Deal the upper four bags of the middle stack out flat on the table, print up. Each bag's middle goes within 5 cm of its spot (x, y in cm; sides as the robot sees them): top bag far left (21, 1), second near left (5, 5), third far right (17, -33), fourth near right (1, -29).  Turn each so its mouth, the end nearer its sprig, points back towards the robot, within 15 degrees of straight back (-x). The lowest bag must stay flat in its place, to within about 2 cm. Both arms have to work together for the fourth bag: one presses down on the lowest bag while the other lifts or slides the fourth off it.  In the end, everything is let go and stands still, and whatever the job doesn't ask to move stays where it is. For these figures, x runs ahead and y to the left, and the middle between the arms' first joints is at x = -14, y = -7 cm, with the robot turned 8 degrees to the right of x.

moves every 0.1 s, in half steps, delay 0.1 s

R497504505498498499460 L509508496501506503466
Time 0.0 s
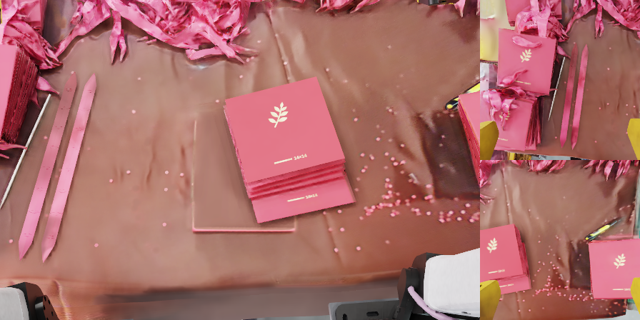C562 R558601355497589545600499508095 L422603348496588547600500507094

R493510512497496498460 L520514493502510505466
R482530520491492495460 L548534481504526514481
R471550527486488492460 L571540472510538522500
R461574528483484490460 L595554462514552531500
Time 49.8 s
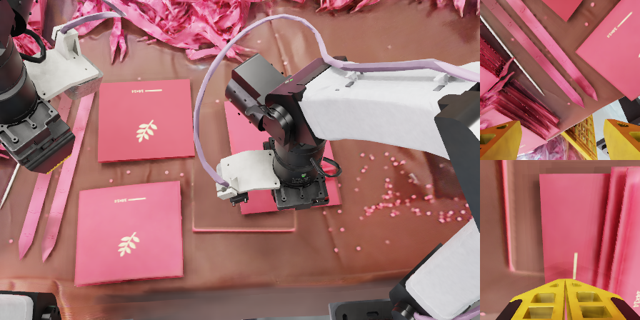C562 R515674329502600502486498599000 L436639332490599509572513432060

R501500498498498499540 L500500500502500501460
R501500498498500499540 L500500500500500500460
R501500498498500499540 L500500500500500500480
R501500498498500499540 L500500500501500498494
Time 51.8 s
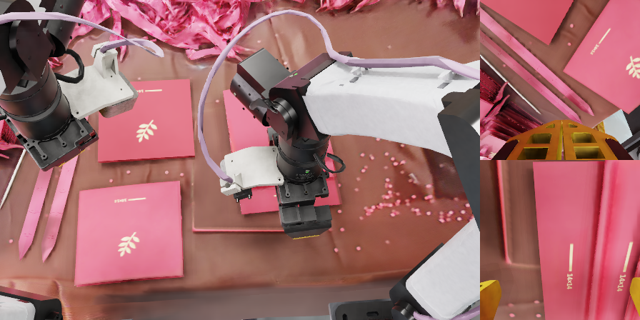C562 R517672331503600501487499599093 L447643331493598517559518421000

R543428586474494497500 L632550531543540501500
R524448592468490496500 L635548538546538503500
R495476587459486495500 L635546542550536505500
R474488582458488497500 L638550544551534508500
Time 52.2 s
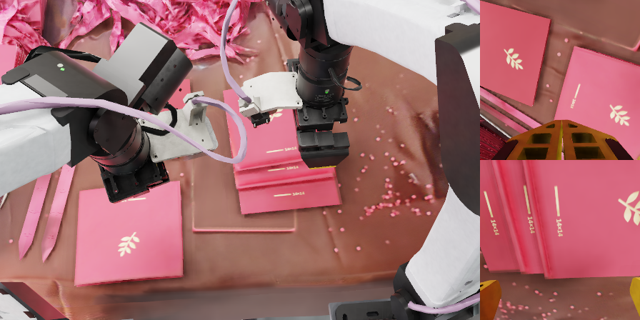C562 R522661352503600497490503599093 L468652331499594533532532411000

R444498567458490497500 L638552544552534509500
R425506552460494498500 L638550544555534508500
R429512508461496496500 L634546544554532510500
R437512473464498495500 L631542545554532510500
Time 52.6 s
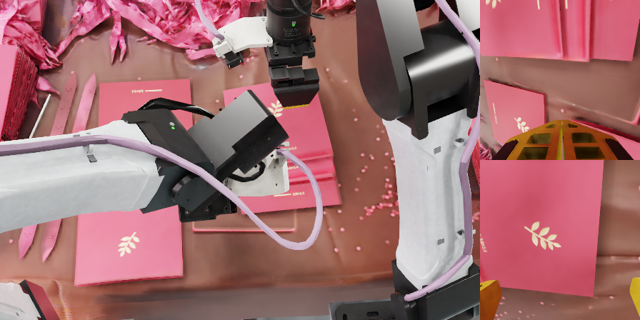C562 R512662372505599487486514598093 L489663334503586551507551414000

R466504451468500496500 L604528540546524508500
R489496455476502498500 L580512536539518504500
R503494463480504498500 L553488532529508498500
R505496471483504497500 L536482525521502496500
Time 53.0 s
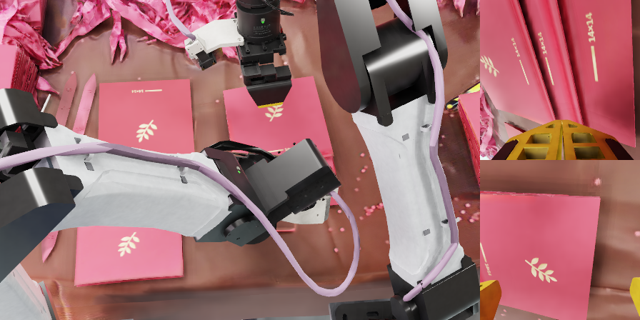C562 R505664371506598479483522596093 L502671337506577564490564424000

R504496472485504498500 L524484518516500495500
R502498476487504499500 L516492512511500497500
R503500479489502499500 L514496508507500499500
R502502485491502500500 L511498504507500499500
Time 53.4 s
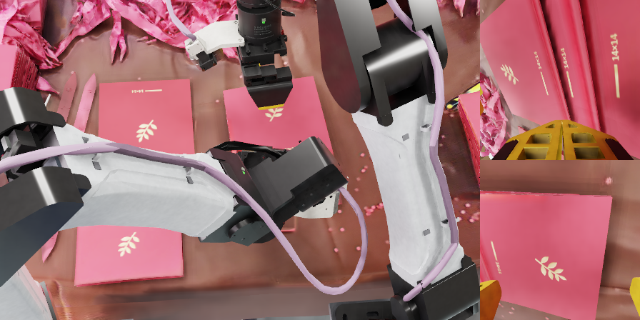C562 R505663369506597475484525596093 L505669339508573568491568427000

R502502492 L510500503
R500504496 L507498504
L504498505
hold
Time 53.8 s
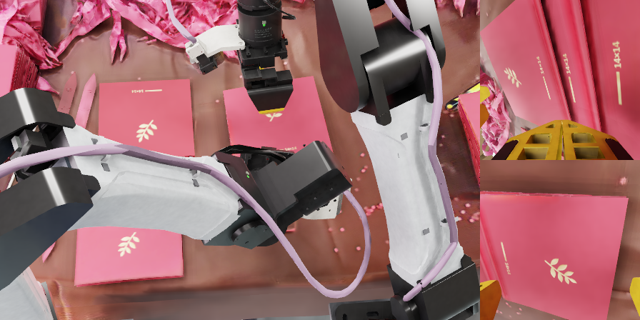C562 R506663367507596472485529595093 L506669339508571570491570429000

R501498503
hold
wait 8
R498510508506500501500 L505504503501498498500
R497520514510500503500 L509508508500498496500
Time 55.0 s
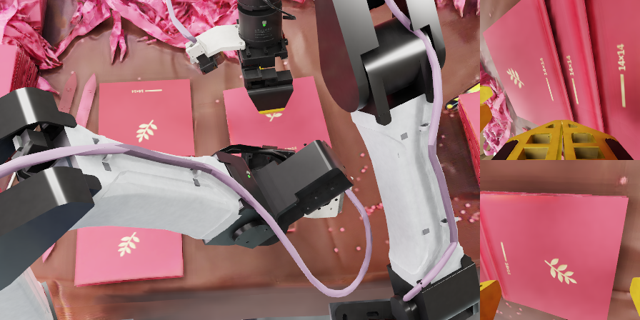C562 R506663367506596472485529595093 L506668340508571570491571430000

R501534507506500501500 L508522509500496496500
R505542498 L505532507499494497500
R507538495501500498500 L500534504
R507534492499500497500 L496530502500494500500
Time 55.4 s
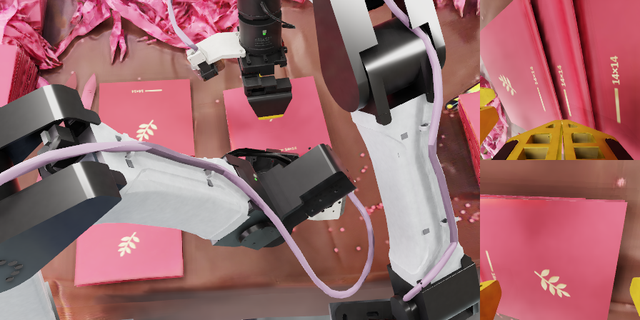C562 R506668367506596473485528595093 L507673340507571570490570429000

R504520498 L496514502
R504516498 L495508502
R504512498 L495504502
R505510496 L495502502
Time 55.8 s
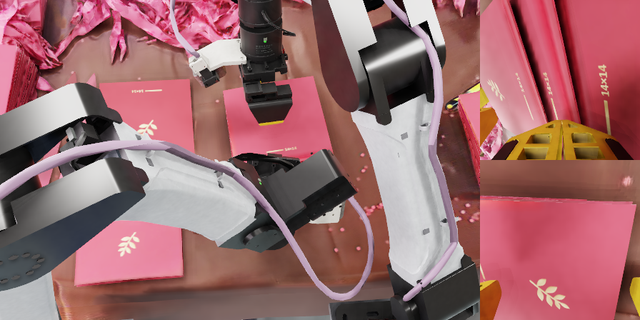C562 R506671367505596474485527595093 L508675340507572569490570429000

R506510494 L493504501
R506510494 L493504501
R505508496 L493504501
R504504498 L492504498
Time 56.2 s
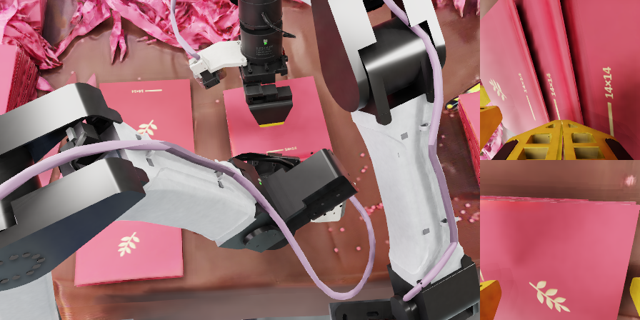C562 R506671367506596473485527595093 L508675341507571570492570429000

R503504499 L492506498
R503504499 L492506498
L495504497
L497502498
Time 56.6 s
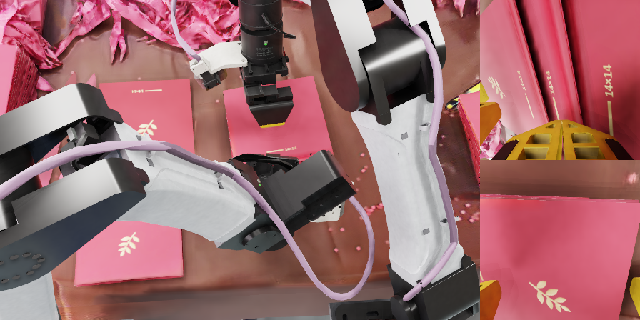C562 R506672367506596473485527595093 L507675340506571570493570429000

hold
hold
R501502498497500501466
R501502498497500501466
R501502498497500501482
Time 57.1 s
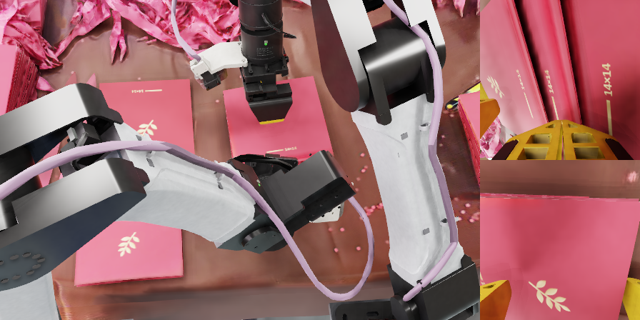C562 R506672367506596474486527595070 L507675340506571570493570429000

R500500496
R498498495
R500498496
R500496496
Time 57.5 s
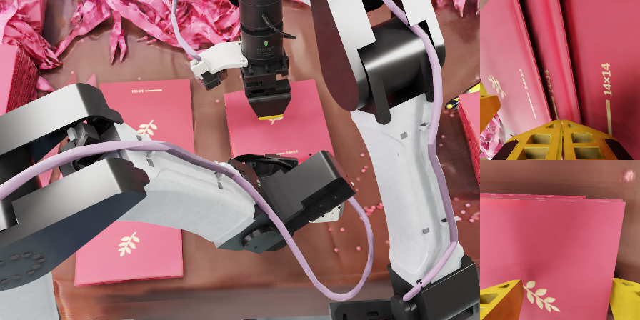C562 R506672367506596474486527595060 L507675340506571570493570429000

R498496495
R500488488
R502482480
R502464476
R502446471
R506424462
R508402454
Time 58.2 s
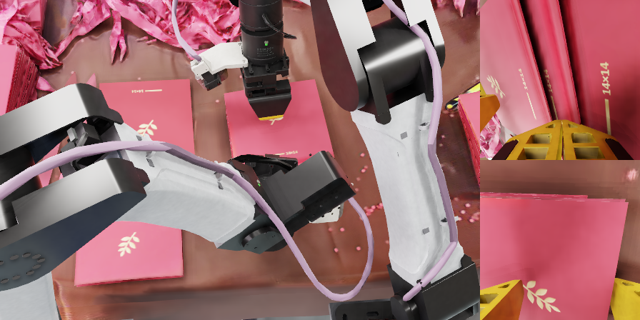C562 R507672367507596473486527595060 L507675340506571570493570429000

R509390439
R512390426
R512402410490500497500
R511416400486498497500
